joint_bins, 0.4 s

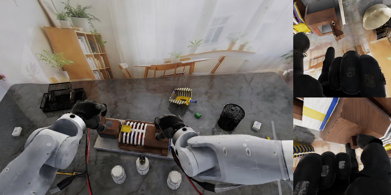R joints -26 -48 -21 -100 5 38 -29, 460 -53 86, 10 64 -76, -99 16 0, 12, tips -6 -139 213, 3 -150 192, -6 -114 116, 1 -118 100, 4 -112 83. L joints 91 -59 -71 -117 75 11 -35, 460 157 161, 8 -41 -91, 98 18 0, 43, tips -25 141 199, -14 188 192, -14 134 98, -5 130 90, 3 129 80. Camera 93 -19 711, 66 1 -75, -1 -100 -2

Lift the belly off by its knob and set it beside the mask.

145 141 130 102 129 139 143 0 128 128 128 128 128 128 128 128 128 128 128 128 128 128 128 128 128 128 128 128 128 128 117 128 128 128 128 128 128 128 128 128 128 128 128 128 128 128
